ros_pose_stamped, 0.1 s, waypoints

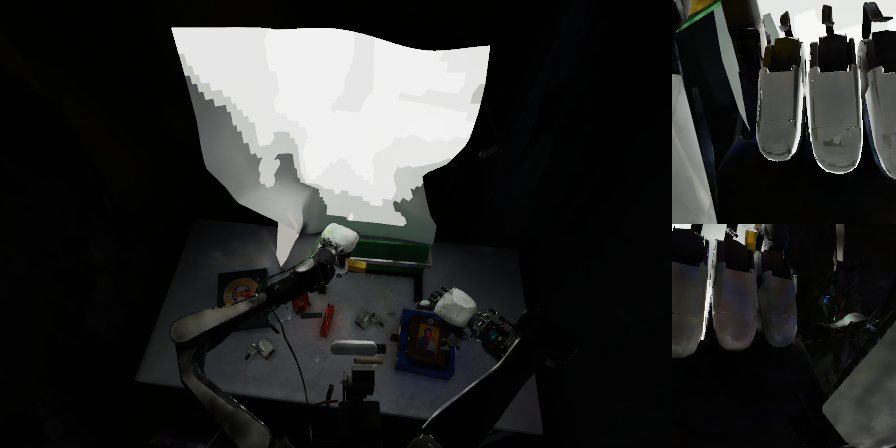R 310 -235 187, -18 70 -69, -83 -49 -28, 96, tips 38 133 71, 41 7 80, 26 76 7, 41 75 -8, 54 72 -21. L 482 -3 240, -14 -61 -78, 95 -31 7, 18, tips 46 -92 66, 45 -47 69, 25 -71 7, 30 -78 -18, 50 -69 -22. Camera -93 22 1288, 56 0 -83, -2 -100 -2
right_pose: {position: {x: 0.3103, y: -0.2349, z: 0.1871}, orientation: {x: -0.824, y: 0.408, z: 0.257, w: 0.298}}
right_gripper: {position: 0.0960}
right_thumb: {thumb_x: 0.0381, thumb_y: 0.1333, thumb_z: 0.0707}
right_index: {index_x: 0.0407, index_y: 0.0072, index_z: 0.0798}
right_middle: {middle_x: 0.0261, middle_y: 0.0757, middle_z: 0.0065}
right_ring: {ring_x: 0.0407, ring_y: 0.0745, ring_z: -0.0075}
right_little: {little_x: 0.0544, little_y: 0.0722, little_z: -0.0212}
left_pose: {position: {x: 0.4819, y: -0.0028, z: 0.2396}, orientation: {x: 0.771, y: 0.544, z: -0.246, w: 0.222}}
left_gripper: {position: 0.0184}
left_thumb: {thumb_x: 0.0457, thumb_y: -0.0920, thumb_z: 0.0661}
left_index: {index_x: 0.0446, index_y: -0.0474, index_z: 0.0686}
left_middle: {middle_x: 0.0254, middle_y: -0.0711, middle_z: 0.0066}
left_ring: {ring_x: 0.0300, ring_y: -0.0778, ring_z: -0.0175}
left_little: {little_x: 0.0505, little_y: -0.0690, little_z: -0.0216}

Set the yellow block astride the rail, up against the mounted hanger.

right_pose: {position: {x: 0.3105, y: -0.2341, z: 0.1874}, orientation: {x: -0.822, y: 0.411, z: 0.256, w: 0.300}}
left_pose: {position: {x: 0.5020, y: -0.0092, z: 0.2388}, orientation: {x: 0.744, y: 0.582, z: -0.243, w: 0.219}}
left_gripper: {position: 0.0000}
left_thumb: {thumb_x: 0.0456, thumb_y: -0.0928, thumb_z: 0.0663}
left_index: {index_x: 0.0446, index_y: -0.0466, index_z: 0.0689}
